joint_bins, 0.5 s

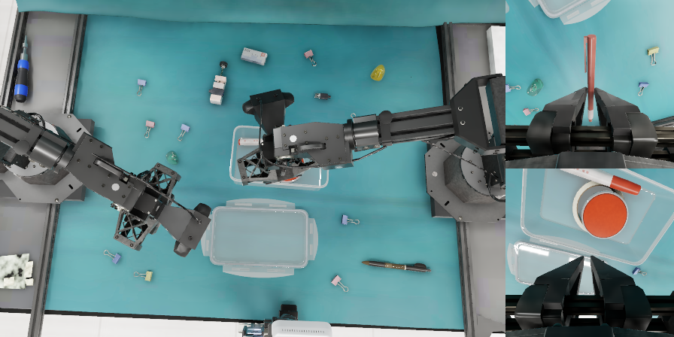R joints 4 17 2 -2 71 80, -32 -40 120, 3 -1 -100, 28 -96 2, 7. L joints -24 -5 31 0 65 0, -123 194 123, 1 1 -100, -91 42 0, 9. Camera -237 -1 969, 24 1 -97, 4 -100 0

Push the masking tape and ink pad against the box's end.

114 155 82 133 148 152 22 128 128 128 128 128 128 0
